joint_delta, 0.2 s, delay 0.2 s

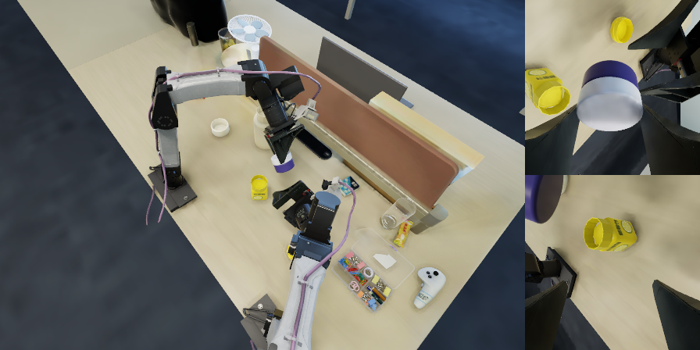R joints 32 66 42 -11 -26 37, 224 -61 176, 39 76 -51, 33 -64 -69, 86. L joints -26 104 102 -67 39 -15, 286 47 238, -1 -69 -72, -32 -68 66, 60. Camera -23 -273 877, 30 41 -86, 79 -61 -1

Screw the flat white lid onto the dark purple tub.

R495549595297611495501 L442532513517329295458
